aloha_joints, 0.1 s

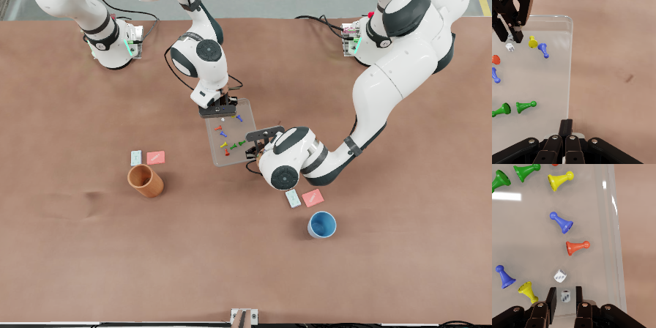R joints 62 24 -5 -131 5 155 48, 280 -83 15, 0 0 -100, 9 -100 0, 26. L joints -6 64 -45 -78 12 106 122, 423 65 30, -60 -14 -78, -23 97 0, 2. Camera 866 32 1037, -35 -2 -94, 0 100 -2
[-0.102, 1.125, -0.788, -1.364, 0.211, 1.851, 2.130, 0.03, 1.079, 0.416, -0.080, -2.286, 0.089, 2.701, 0.845, 0.29]

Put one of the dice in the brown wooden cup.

[-0.102, 1.125, -0.788, -1.364, 0.211, 1.851, 2.130, 0.00, 1.075, 0.415, -0.078, -2.286, 0.088, 2.701, 0.843, 0.00]
